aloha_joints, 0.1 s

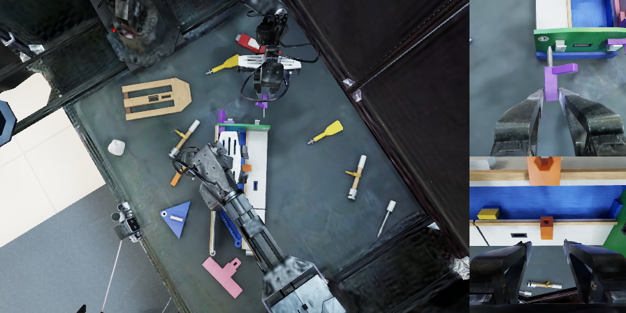R joints 2 31 -12 -17 84 -49, 41 -26 83, 30 -21 -93, 56 83 0, 39. L joints 47 13 22 134 -59 -75, 186 105 97, -37 -50 -78, -83 55 3, 13. Camera -4 -55 863, 5 8 -100, 85 -52 0
[0.813, 0.227, 0.386, 2.332, -1.031, -1.315, 0.20, 0.042, 0.533, -0.211, -0.299, 1.462, -0.848, 0.60]

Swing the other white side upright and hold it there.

[0.810, 0.279, 0.319, 2.394, -1.068, -1.381, 0.00, 0.042, 0.533, -0.211, -0.299, 1.462, -0.849, 0.62]
